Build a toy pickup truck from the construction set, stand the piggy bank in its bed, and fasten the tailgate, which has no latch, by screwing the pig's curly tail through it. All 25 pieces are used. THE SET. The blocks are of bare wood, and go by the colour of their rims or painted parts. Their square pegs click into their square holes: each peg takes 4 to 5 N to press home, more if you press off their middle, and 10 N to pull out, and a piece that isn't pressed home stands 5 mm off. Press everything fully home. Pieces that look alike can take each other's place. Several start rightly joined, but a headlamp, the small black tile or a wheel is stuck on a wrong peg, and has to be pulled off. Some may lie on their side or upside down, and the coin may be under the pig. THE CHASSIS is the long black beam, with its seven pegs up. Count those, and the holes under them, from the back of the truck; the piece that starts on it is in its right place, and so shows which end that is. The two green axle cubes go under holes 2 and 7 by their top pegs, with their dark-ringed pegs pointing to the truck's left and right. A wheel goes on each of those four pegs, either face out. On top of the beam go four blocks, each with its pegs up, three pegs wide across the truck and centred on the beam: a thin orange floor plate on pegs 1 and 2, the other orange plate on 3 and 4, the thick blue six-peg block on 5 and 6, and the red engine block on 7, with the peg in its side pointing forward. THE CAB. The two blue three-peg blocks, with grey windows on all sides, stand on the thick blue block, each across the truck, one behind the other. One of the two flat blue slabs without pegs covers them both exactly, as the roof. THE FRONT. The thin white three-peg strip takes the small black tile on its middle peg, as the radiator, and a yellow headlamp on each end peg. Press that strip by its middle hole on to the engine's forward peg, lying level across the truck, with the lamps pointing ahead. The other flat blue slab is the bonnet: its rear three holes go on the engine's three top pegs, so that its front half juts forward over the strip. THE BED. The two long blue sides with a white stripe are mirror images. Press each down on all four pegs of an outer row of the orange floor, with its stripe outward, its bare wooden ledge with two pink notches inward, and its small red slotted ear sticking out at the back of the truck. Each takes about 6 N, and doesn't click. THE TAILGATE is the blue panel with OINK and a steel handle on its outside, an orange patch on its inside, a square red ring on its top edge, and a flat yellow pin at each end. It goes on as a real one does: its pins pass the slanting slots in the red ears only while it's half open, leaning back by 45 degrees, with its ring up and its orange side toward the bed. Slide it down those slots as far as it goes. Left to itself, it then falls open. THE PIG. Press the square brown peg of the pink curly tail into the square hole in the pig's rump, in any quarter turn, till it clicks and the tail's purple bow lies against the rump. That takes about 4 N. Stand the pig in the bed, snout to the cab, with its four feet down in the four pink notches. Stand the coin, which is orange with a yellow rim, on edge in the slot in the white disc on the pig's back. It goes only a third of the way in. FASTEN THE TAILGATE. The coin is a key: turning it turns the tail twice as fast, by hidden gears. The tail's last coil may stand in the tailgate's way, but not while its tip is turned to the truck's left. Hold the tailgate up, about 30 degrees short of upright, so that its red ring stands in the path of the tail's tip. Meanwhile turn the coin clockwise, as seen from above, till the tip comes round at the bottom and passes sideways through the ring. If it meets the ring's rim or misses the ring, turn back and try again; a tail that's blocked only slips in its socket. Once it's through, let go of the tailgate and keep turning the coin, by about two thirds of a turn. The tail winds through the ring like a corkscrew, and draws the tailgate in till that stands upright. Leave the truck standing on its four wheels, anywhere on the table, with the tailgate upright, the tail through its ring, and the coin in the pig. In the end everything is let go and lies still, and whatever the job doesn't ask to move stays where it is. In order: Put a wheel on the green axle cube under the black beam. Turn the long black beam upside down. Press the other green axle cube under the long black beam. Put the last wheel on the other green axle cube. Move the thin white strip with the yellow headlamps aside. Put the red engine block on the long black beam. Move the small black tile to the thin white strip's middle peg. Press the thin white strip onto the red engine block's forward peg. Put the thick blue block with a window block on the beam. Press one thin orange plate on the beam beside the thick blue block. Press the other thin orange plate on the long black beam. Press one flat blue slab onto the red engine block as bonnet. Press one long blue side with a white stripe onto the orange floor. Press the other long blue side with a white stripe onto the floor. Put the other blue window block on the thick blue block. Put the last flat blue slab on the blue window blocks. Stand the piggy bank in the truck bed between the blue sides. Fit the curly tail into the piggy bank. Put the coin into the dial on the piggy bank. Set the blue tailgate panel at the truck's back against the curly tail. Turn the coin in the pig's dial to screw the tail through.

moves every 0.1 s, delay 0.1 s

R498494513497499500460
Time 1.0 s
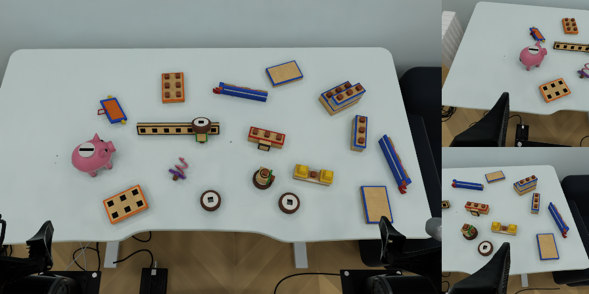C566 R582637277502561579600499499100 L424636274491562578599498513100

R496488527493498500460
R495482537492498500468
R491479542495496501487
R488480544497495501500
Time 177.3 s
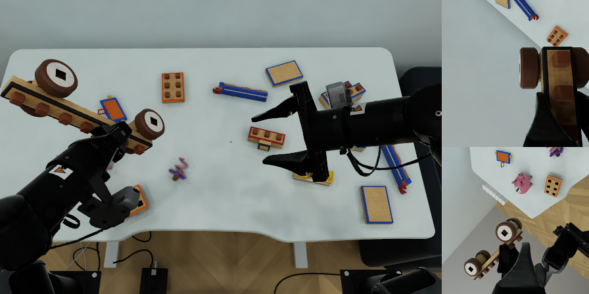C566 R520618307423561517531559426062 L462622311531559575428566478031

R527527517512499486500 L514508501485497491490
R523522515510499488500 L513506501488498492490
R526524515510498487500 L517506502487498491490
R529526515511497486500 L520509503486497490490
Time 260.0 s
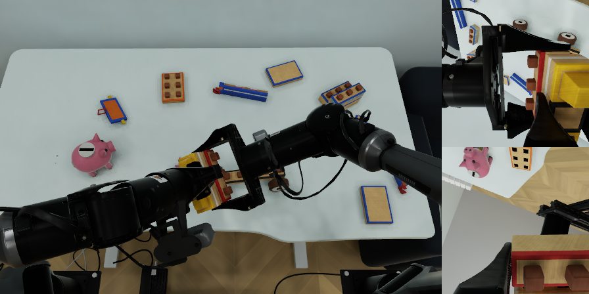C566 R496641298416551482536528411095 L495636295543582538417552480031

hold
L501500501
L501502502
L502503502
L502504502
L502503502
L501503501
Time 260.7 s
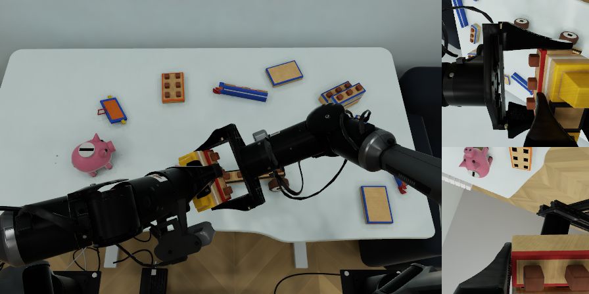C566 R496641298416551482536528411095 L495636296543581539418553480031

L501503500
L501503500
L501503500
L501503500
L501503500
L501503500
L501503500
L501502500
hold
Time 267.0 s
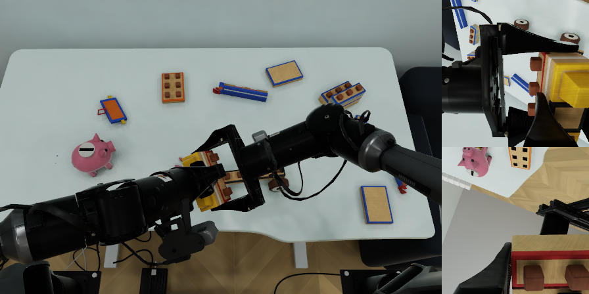C566 R496641298416551482536528411095 L496638297543581538418553480031

R500500499 L500502500500500501490
R501502500500500500490 L500501500
R502504500500500499490 L501499500501500500490
R502507501500501498490 L501497501
R503509501 L501496502501500499490
R503509501500501497490 L501496501
R503509501 L501496501
R503509501 L501496501
R503508501 L501496501
R503508501 L501496501
R503508501 L501496501
R503509501 L501496501
R503509501 L501496501
R503508500 L501497501
R503508500 L501497501
R503508501 L501497501
R503508500 L501497501
R503508500 L501497501
R503508500 L501497501
R503508500 L501497501
R503508500 L501497501
R502508500 L501497501
R502508500 L501497501
R502507500 L501497500
R502506500 L501497500
R502506500 L501497500
R502506500 L501497500
R502507500 L501497500
R502507500 L501497500
R502506500 L501497500
R502506499 L501498501
R502506499 L500500500500500499514
R502506499 L500502500500500500512
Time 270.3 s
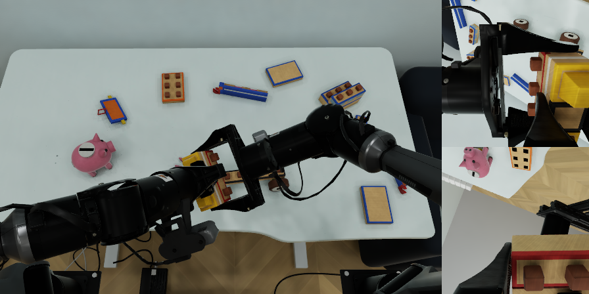C566 R496641298416551483536529411095 L496638297543582539417553480032

R502506499 L500501500500500500510
L499505499
L499505499
L499505499
L499505499
L499505499
L499505499
L499504499
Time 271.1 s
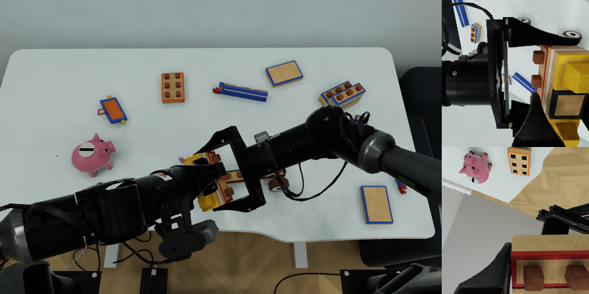C566 R496644298417553483536528411095 L497637297544581539418554481042

L499504499
L500504499
L500504499
L500503499
L500503499
L500504499
L499504499
L499504499
L500504499
L500503499
L500503499
L499504499
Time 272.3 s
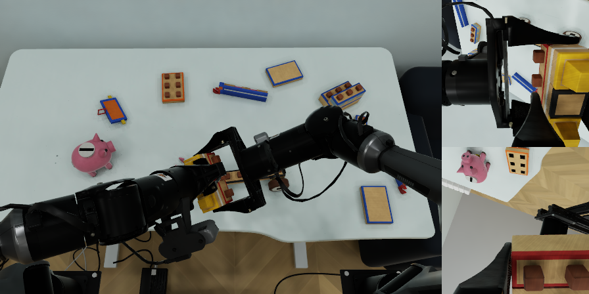C566 R496644298417553482536527411095 L497637297543581539418554480042

L500504499
L500504499
L499504499
L499503499
L499503499
R503506500505495499490 L494492493
R506512499510491497490 L488480488
R508517500515487496490 L480473489498498501500
R511520501517485494490 L476471494498495501500
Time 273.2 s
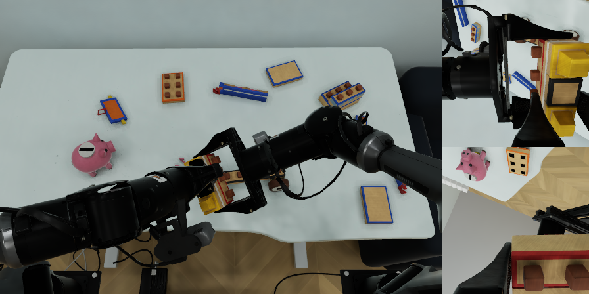C566 R497645297419555481542533416095 L494632296543581540418554481042

R512520503519484494490 L474485504495489500500
R512518505519484494490 L472502513492484501500
R512518507519484495490 L472514518490481500500
R512518508519484495490 L472518519490479500500
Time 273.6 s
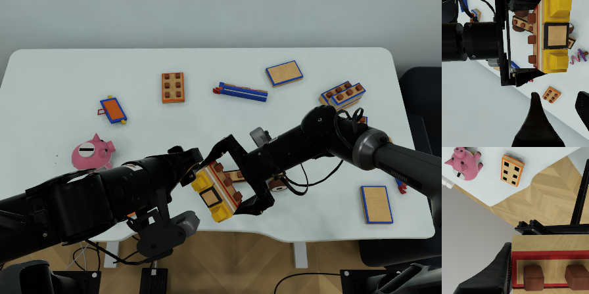C566 R500651296425562477557543430095 L487627298540581543421555471042

R513518508519484495490 L472521517489479499500
R513517509519483495490 L472525516489478499500
R513517510519483495490 L472527514489479499500
R514516510518483495490 L473527513490479499500
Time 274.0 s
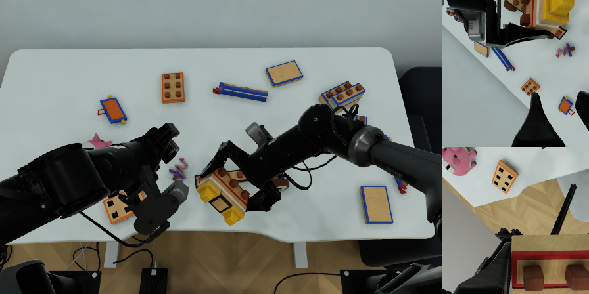C566 R504656296433570476571552453095 L477632306531584545434553446042

R514516510518483495490 L474526512490479498500
R514516511518482495490 L474526512490479497500
R514516511518482496490 L473526510491478497500
R515516511517481496490 L473526509491478497500
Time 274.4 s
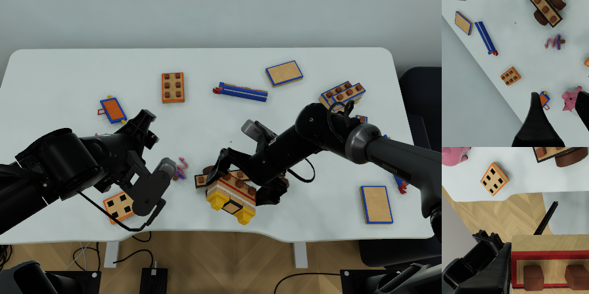C566 R508661297440576475580555477095 L468637311523586545450550429042

R515515512517481496490 L473526508491478497500
R515515512517481495490 L472526507491479497500
R515514513516481495490 L472526505491479496500
R515514513516481495490 L472525504492479496500
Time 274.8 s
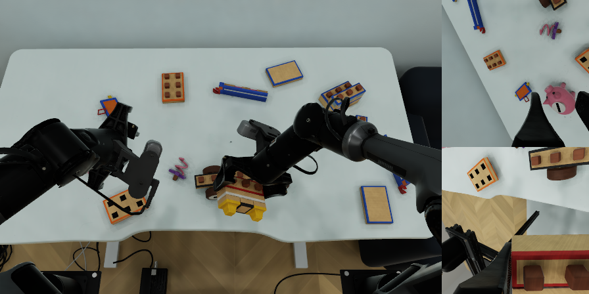C566 R512666298448582476584554502095 L459643314515589544470546416042

R515514513516480495490 L473525502492478496500
R516514514516480496490 L473525502492478495500
R516513515515480496490 L472525500492478495500
R516512515515479496490 L472524499492478495500
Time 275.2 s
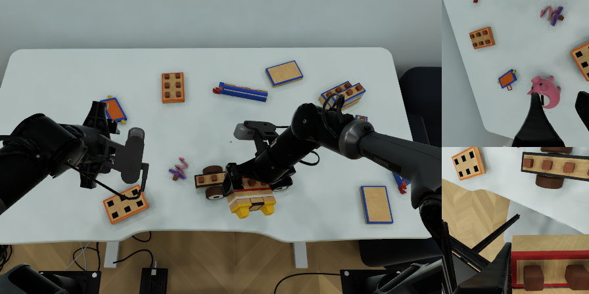C566 R517670300456587477582549528095 L450648316509590542493542410042

R515512515515479495490 L473524497493478495500
R515512516515479495490 L473523495493478495500
R515512516514479495490 L483518495494484496500
R515511516514478495490 L492513495495491497500
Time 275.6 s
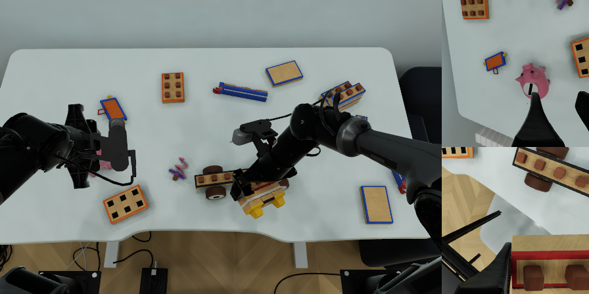C566 R522674302465591478575541551095 L441653316503592539515538409042

R515511517513478496490 L498510495497496498500
R515511517513478496490 L501509495497498499500
R515510518513478496490 L501509495497498499500
R515510518513478495490 L500508495497499499500
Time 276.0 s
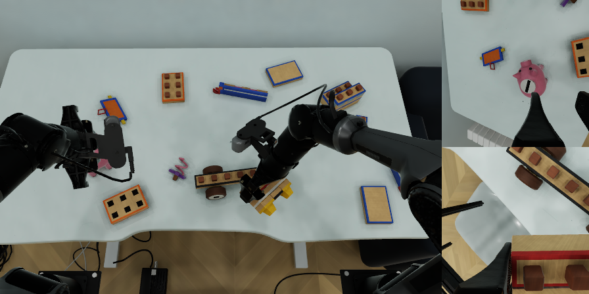C566 R527677305472594481562533572095 L441653316503592539518538409042

R515509519512478495490 L500508495497499499500
R515509519512478495490 L500508495497499499500
R515509519511477495490 L501508494497499499500
R515509519511477495490 L501508494497499499500
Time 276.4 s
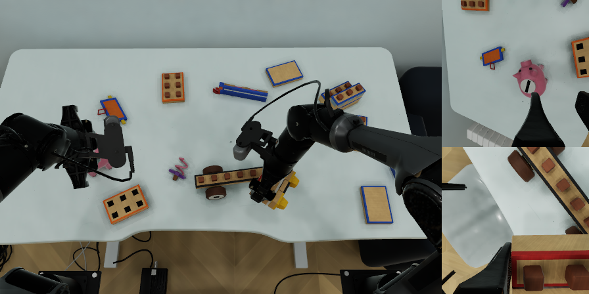C566 R531680308481597484544523587095 L441653316503592539518538409042

R515509519511477495490 L501508494497499499500
R515509520511477495490 L501508495497499499500
R514509520510477495490 L501508495497499499500
R514509520510476495490 L501506496
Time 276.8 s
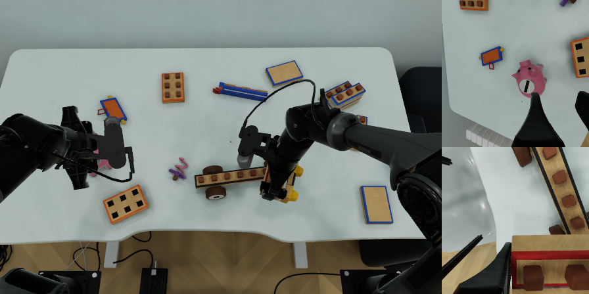C566 R535683311487598488525515596095 L441654316503592539518537409042

R514509520509476495490 L500506496
R513509520509478495490 L500506496
R510507517507484496490 L500506496
R507506515506488497490 L500505497
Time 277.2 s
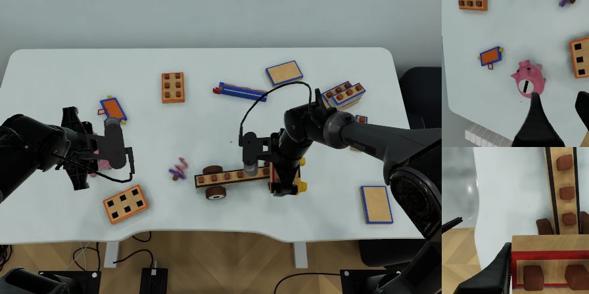C566 R540686316495600492500508600095 L441654315504592538518537409042

R505506513505490498490 L501505497
R505507513505490498490 L500504498
R505508513505490498490 L500504498
R505508513505491498490 L500504498
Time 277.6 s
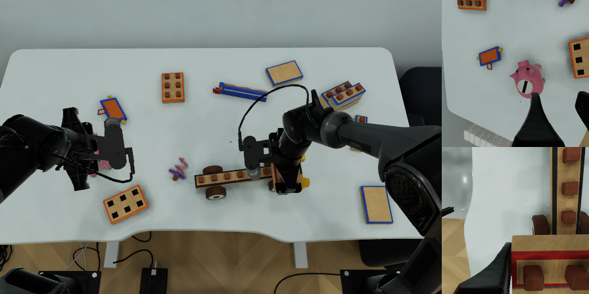C566 R541689317498600493491507599095 L441654315504592538519537409042

R505507512505492498490 L500503498
R504504511504494499490 L500503498
R503502509504496500490 L500503498
R502501508503497500490 L500504498
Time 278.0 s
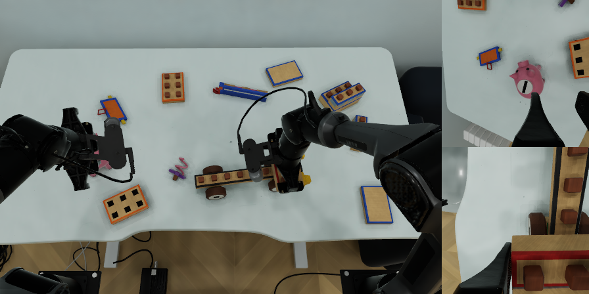C566 R542690318499600495485505599095 L441654315504592538519537409042

R502501507503498500490 L500503498
R502500506503499499490 L500503498
R502500506 L500503498
R502500506 L500503498
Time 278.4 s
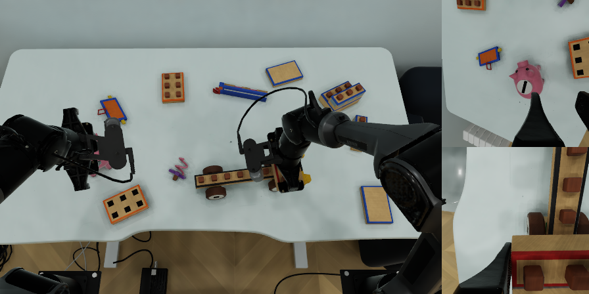C566 R542690319499600495484504599095 L441655315504593538519536409042

R502501506 L500502498
R501501506 L500502499
R501500505 L500502499
R501500504 L500502499
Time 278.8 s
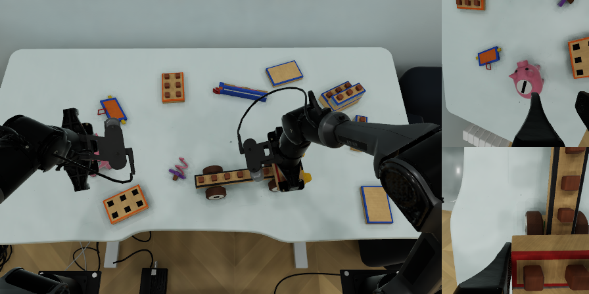C566 R542690319499600496484503599095 L441655315504593537519536409042

R501500504 L500502499
R501500504 L500502499
R501500504 L500502499
R500500503
R500500503
hold
